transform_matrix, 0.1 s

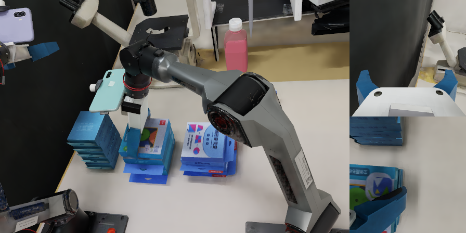R 230 132 101, 3 35 -94, 100 -1 3, 114. L 350 409 323, 84 25 -49, 31 -95 4, 128. Camera -256 -188 761, 62 26 -74, 16 -97 -21
right matrix: -0.002 0.999 0.032 0.230 0.936 -0.009 0.352 0.132 0.352 0.030 -0.935 0.101; gripper: 0.114
left matrix: 0.454 0.306 0.837 0.350 0.182 -0.951 0.249 0.409 0.872 0.040 -0.487 0.323; gripper: 0.128

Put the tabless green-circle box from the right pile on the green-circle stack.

right matrix: -0.003 0.999 0.032 0.231 0.936 -0.009 0.353 0.132 0.353 0.031 -0.935 0.101; gripper: 0.080
left matrix: 0.453 0.306 0.837 0.350 0.182 -0.951 0.249 0.409 0.873 0.039 -0.487 0.323
